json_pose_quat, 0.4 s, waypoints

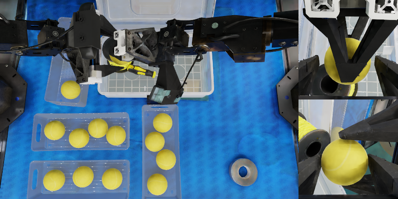R 76 73 181, 11 76 -64, -18 65 74, 52. L 77 80 184, 15 -75 -65, -98 -4 -18, 62. Camera -137 10 678, 20 0 -98, 1 -100 0
{"right": {"position": [0.076, 0.073, 0.181], "rotation": [0.087, -0.057, 0.904, 0.414], "gripper": 0.052}, "left": {"position": [0.077, 0.080, 0.184], "rotation": [0.224, 0.628, -0.655, 0.356], "gripper": 0.062}}

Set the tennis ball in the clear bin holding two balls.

{"right": {"gripper": 0.046}, "left": {"position": [0.077, 0.080, 0.183], "rotation": [0.222, 0.626, -0.656, 0.357], "gripper": 0.047}}
